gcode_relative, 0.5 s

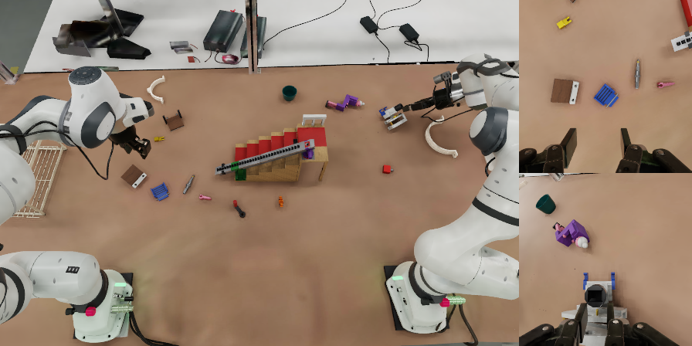R 681 -625 82, 23 69 -69, 58 -66 -47, 25. L 380 374 288, 0 0 -100, -37 -93 0, 51. Camera -157 -10 1206, 44 0 -90, -2 -100 -1

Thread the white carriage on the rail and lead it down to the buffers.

T1 G91 G1 X5.7 Y22.5 Z-18.7 A0.2 B0.0 C-0.5 S49.1
T2 G91 G1 X0.4 Y-0.3 Z-0.1 A0.0 B0.0 C0.0 S51.9
